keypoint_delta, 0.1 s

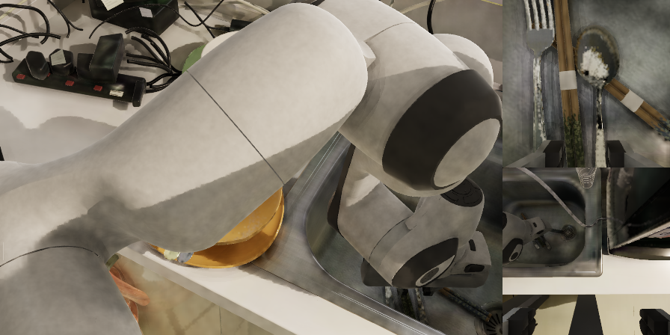R 451 379 259, 1 100 5, 86 1 -51, 78. L 293 898 534, 1 100 3, 100 -1 -2, 30. Camera 733, 1 74 67, 100 -1 0

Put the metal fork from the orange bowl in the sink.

L458426513504500498495500498
